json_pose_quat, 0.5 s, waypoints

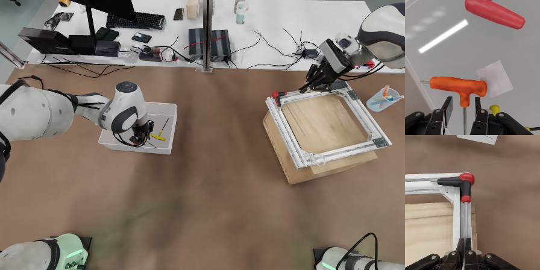R 639 -390 257, -9 51 -86, 97 24 4, 6. L 492 295 18, -13 7 -99, 85 -50 -15, 35. Camera 128 -5 864, 43 2 -90, 4 -100 0
{"right": {"position": [0.639, -0.390, 0.257], "rotation": [0.200, -0.589, -0.762, -0.179], "gripper": 0.006}, "left": {"position": [0.492, 0.295, 0.018], "rotation": [0.063, -0.866, -0.495, 0.038], "gripper": 0.035}}

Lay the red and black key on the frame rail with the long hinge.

{"right": {"position": [0.640, -0.391, 0.258], "rotation": [0.199, -0.589, -0.763, -0.178], "gripper": 0.030}, "left": {"position": [0.494, 0.295, 0.015], "rotation": [0.060, -0.865, -0.496, 0.037], "gripper": 0.000}}
